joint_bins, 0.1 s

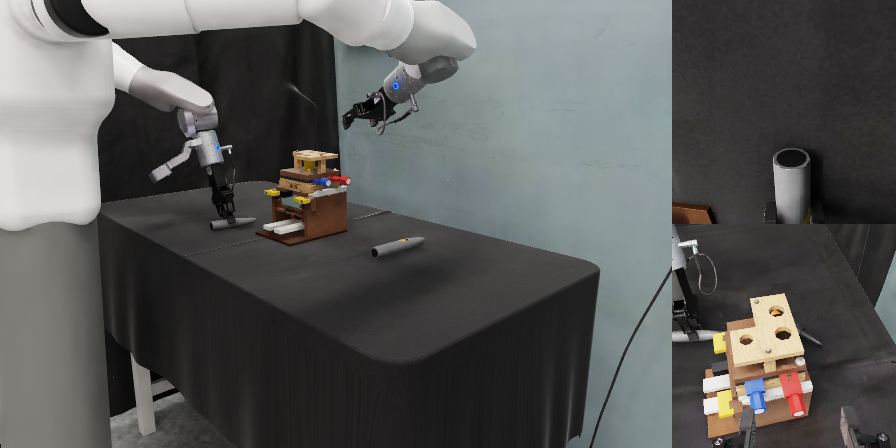R joints 96 41 -110 -60 75 -1 61, 560 -118 268, 14 86 -48, 99 -16 2, 59. L joints -87 51 117 -87 48 -41 -19, 415 201 24, 6 -35 -93, 11 93 -35, 23. Camera -209 -975 360, 61 75 -26, 77 -63 -1

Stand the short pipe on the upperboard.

128 128 128 128 128 128 128 213 125 130 127 125 124 126 123 0
